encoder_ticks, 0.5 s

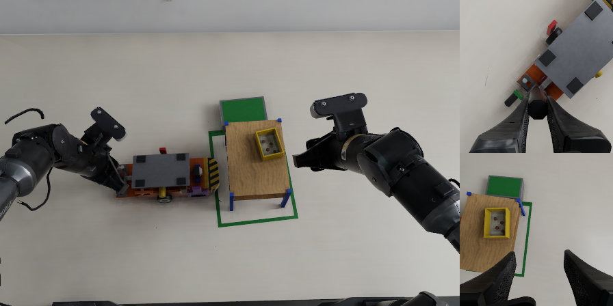R joints 27 76 -56 -10 48 19, 297 -184 206, 48 9 -87, 21 -98 1, 59. L joints -3 94 -50 -16 43 49, 306 241 102, 21 -18 -96, -67 -74 0, 22. Camera 3 3 850, 41 -1 -91, -2 -100 0
2355,2911,1415,1929,2593,2269,59,2010,3121,1474,1871,2540,2601,22

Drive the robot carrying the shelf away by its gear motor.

2355,2911,1415,1929,2593,2269,60,2016,3116,1472,1880,2553,2603,0
